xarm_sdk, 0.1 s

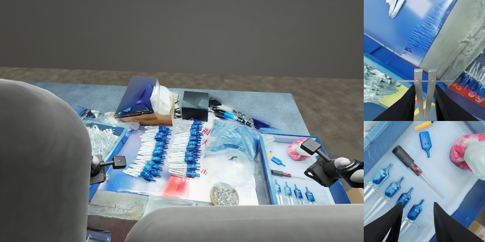R 378 -383 151, 42 6 -90, 53 -83 19, 38. L 371 395 133, 10 13 -99, -94 -32 -14, 22. Base. Camera 63 58 763, 69 3 -73, 0 -100 -4
right.set_servo_cartesian([378.0, -382.9, 151.2, 168.0, -22.4, 37.0])
right.set_gripper_position(356)
left.set_servo_cartesian([371.1, 394.7, 132.7, -172.0, 5.1, -70.7])
left.set_gripper_position(206)
base.move(0.0, 0.0, 0.0)

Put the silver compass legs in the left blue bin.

right.set_servo_cartesian([378.1, -382.7, 151.2, 168.0, -22.4, 37.0])
right.set_gripper_position(363)
left.set_servo_cartesian([367.7, 449.9, 128.7, -169.2, 4.3, -66.2])
left.set_gripper_position(0)
